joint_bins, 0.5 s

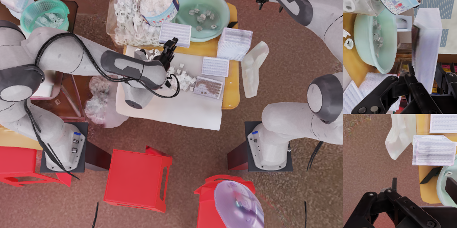R joints -2 -20 9 -129 2 110 13, 447 -417 341, 0 0 -100, 16 99 0, 74. L joints -23 8 -44 -140 130 124 -59, 359 -40 237, 87 -44 -22, 18 -13 98, 35. Camera -246 -28 1251, 28 0 -96, -1 -100 0

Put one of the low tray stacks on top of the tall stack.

128 128 128 128 128 128 128 214 111 167 130 165 124 112 152 0
